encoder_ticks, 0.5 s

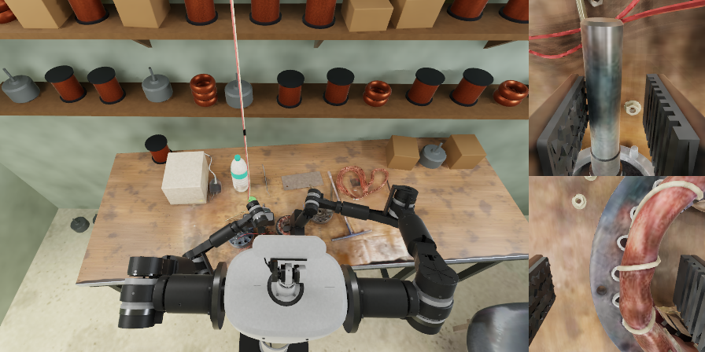R joints -31 79 7 -88 62 76 -13, 379 -59 71, 1 24 -97, 100 -2 1, 56. L joints -105 -99 149 -97 -7 102 116, 437 79 41, 11 -13 -99, -3 99 -13, 25. Camera -178 43 1380, 57 2 -82, 2 -100 -1
1691,2951,2123,1042,2755,2908,1900,56,854,927,3744,948,1966,3210,3366,25

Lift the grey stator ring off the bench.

1695,3040,2089,1142,2731,2982,1903,56,853,931,3737,906,1956,3230,3364,24
